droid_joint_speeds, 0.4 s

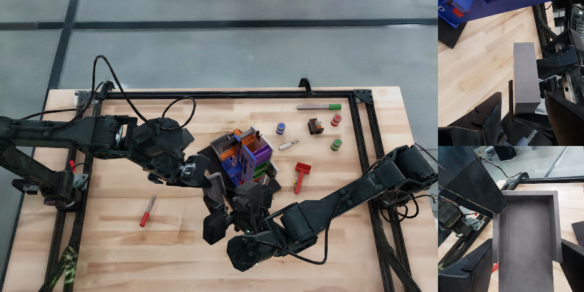R joints 26 111 92 -31 60 71, -64 24 258, 64 67 -37, 53 -74 -42, 50. L joints -2 82 77 -39 10 -74, -47 56 285, -20 -71 -67, -29 -61 74, 35. Camera -310 11 1041, 43 1 -90, 0 -100 -1

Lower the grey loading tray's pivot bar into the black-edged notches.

[0.00, 0.00, -0.01, 0.00, 0.00, 0.00, 0.89, 0.00, 0.00, -0.02, 0.04, 0.00, 0.00, 1.00]
